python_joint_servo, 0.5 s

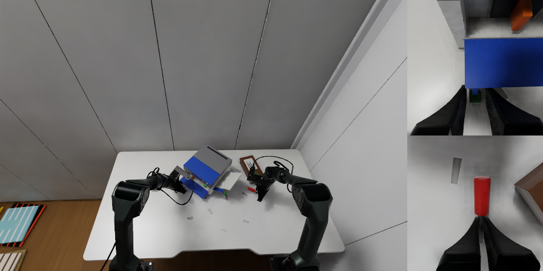R joints 3 118 -64 3 38 -64, 358 -271 24, 4 8 -100, 91 -42 0, 5. L joints -12 121 -60 -68 15 91, 413 160 25, 38 -33 -86, -64 -77 2, 22. Camera -84 59 985, 67 -3 -74, -3 -100 2
right.servo_j([0.049, 2.063, -1.109, 0.059, 0.660, -1.119])
right.gripper.move(0.005)
left.servo_j([-0.206, 2.113, -1.043, -1.193, 0.257, 1.594])
left.gripper.move(0.022)

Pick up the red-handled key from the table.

right.servo_j([0.234, 1.844, -0.728, -0.197, 0.156, -1.208])
right.gripper.move(0.000)
left.servo_j([-0.203, 2.007, -0.987, -0.954, 0.258, 1.326])
left.gripper.move(0.032)
